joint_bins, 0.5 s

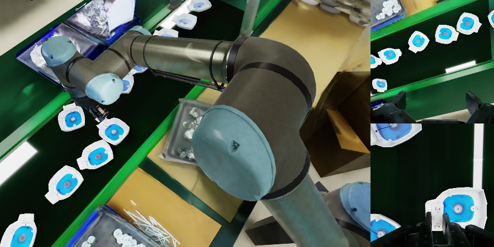R joints 112 -45 68 -115 -90 -87, 658 22 64, 1 0 -100, -94 -33 -1, 18. L joints 73 -126 114 -105 -82 -14, 377 448 422, 46 1 -89, 1 100 2, 88. Camera 153 2 776, 39 -26 -88, -55 -83 0

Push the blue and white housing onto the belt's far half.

128 131 124 130 129 125 1 128 128 128 128 128 128 255
